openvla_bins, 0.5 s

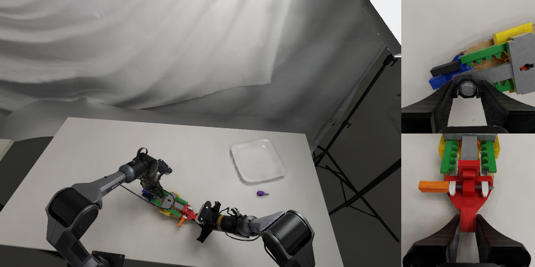R -14 348 865, -67 17 72, 45 -68 58, 18. L -197 242 884, -4 64 77, 69 57 -44, 35. Camera 919, 3 -64 -77

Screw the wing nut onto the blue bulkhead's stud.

128 128 128 128 128 128 8 128 128 128 125 163 170 60
